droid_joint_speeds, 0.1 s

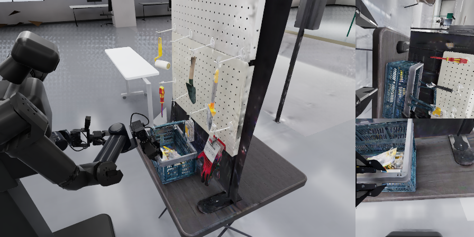R joints -27 -1 57 -82 -103 -59 -77, 466 -2 130, 39 -2 -92, -92 5 -39, 19. L joints 39 1 12 -97 14 -20 -24, 302 287 108, 97 -14 -18, -11 -98 15, 107. Camera 204 -820 889, 35 77 -53, 91 -42 0

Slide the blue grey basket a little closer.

[0.04, -0.09, 0.04, -0.13, 0.03, -0.03, -0.06, 0.93, 0.00, 0.00, 0.00, 0.00, 0.00, 0.00, 0.00, 0.00]
